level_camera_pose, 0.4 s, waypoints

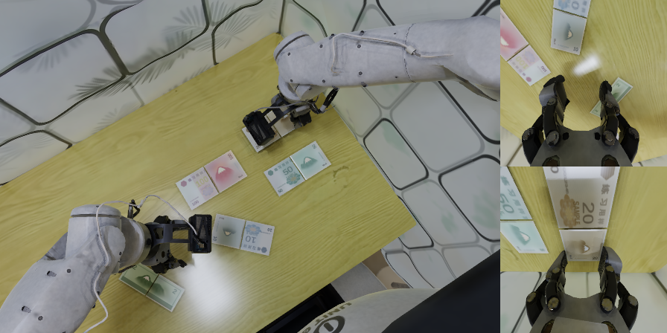R 95 882 338, -1 100 0, -54 -1 84, 61. L -144 844 34, 38 92 1, 3 0 -100, 59. Camera 912, 0 97 23, 100 0 0
R524721334499600500446499584061 L464711259538592501503500400059

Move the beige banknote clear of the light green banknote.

R525724335500600500447500585054 L457715240506600497460499409058
